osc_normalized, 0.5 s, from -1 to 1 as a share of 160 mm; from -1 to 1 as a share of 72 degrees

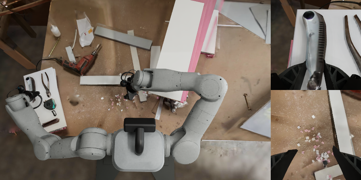R 321 82 222, 4 42 -91, 100 -9 1, 71. L 338 724 96, 53 20 -82, 34 -94 -1, 30. Camera -20 15 1306, 31 0 -95, 3 -100 0

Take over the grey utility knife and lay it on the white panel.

[0.001, 0.003, 0.004, 0.001, -0.002, 0.000, -0.75, 0.001, 0.004, 0.016, 0.002, -0.002, -0.002, -1.00]
